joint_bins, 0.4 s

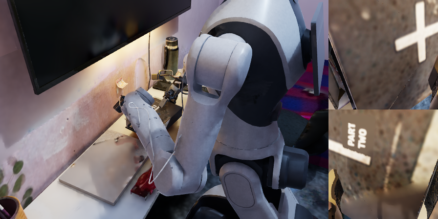R joints -78 -42 54 -118 -18 32 45, 345 -110 88, 37 49 -79, 13 -87 -48, 89. L joints 78 -67 -58 -109 38 20 -61, 351 39 89, 28 -55 -79, -24 -83 50, 90. Camera -160 763 772, 41 -71 -57, -87 -50 0

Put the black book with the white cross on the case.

154 94 106 145 105 139 144 179 139 146 104 126 111 115 128 180
